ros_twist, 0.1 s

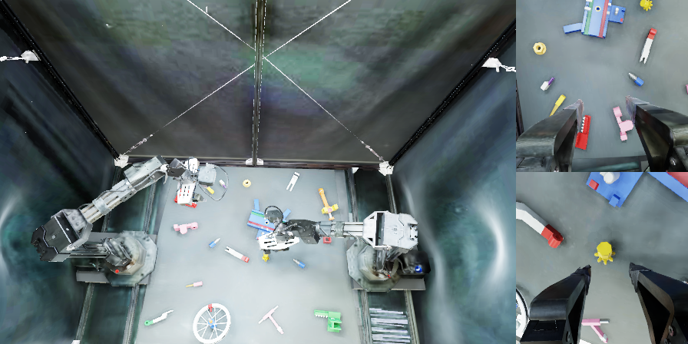R 34 -70 63, -13 26 -96, 23 -93 -29, 36. L 182 168 275, -4 -46 -89, -100 7 1, 44. Camera -202 5 1269, 43 -2 -90, 2 -100 3

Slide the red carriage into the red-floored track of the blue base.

right_twist: {linear: {x: 0.000, y: 0.000, z: 0.000}, angular: {x: 0.00, y: 0.00, z: 0.00}}
right_gripper: {position: 0.037}
left_twist: {linear: {x: 0.084, y: 0.041, z: -0.115}, angular: {x: 0.27, y: 0.04, z: -0.26}}
left_gripper: {position: 0.044}
